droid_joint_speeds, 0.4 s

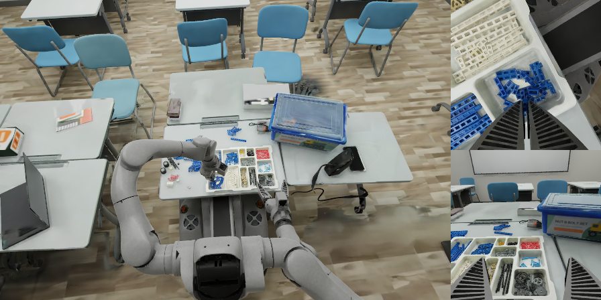R joints -167 -43 22 -164 40 -8 -35, 362 -249 158, 93 2 -37, 2 -100 -3, 119. L joints -27 20 127 -103 -41 35 -50, 460 43 35, 0 0 -100, -87 49 0, 5. Camera -129 -33 1271, 53 -1 -85, -5 -100 -3

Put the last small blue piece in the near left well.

[0.00, 0.00, 0.00, 0.00, 0.00, 0.00, 0.00, 0.01, 0.01, 0.00, 0.00, 0.01, 0.00, 0.00, 0.00, 0.96]
